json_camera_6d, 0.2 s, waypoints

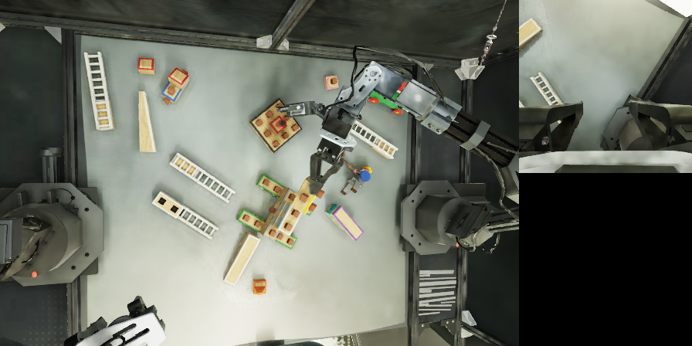R 108 26 571, -39 85 36, -39 20 -90, 31. L -225 227 484, -23 1 97, -87 45 -21, 53. Camera 711, 24 3 -97
{"right": {"position": [0.108, 0.026, 0.571], "rotation": [0.836, 0.488, -0.251, -0.387, 0.201, -0.900], "gripper": 0.031}, "left": {"position": [-0.225, 0.227, 0.484], "rotation": [0.444, 0.891, 0.095, -0.867, 0.454, -0.206], "gripper": 0.053}}

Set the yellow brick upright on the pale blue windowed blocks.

{"right": {"position": [0.103, 0.059, 0.560], "rotation": [0.650, 0.409, -0.641, -0.636, -0.170, -0.753], "gripper": 0.000}, "left": {"position": [-0.225, 0.227, 0.484], "rotation": [0.444, 0.891, 0.095, -0.867, 0.454, -0.206], "gripper": 0.054}}
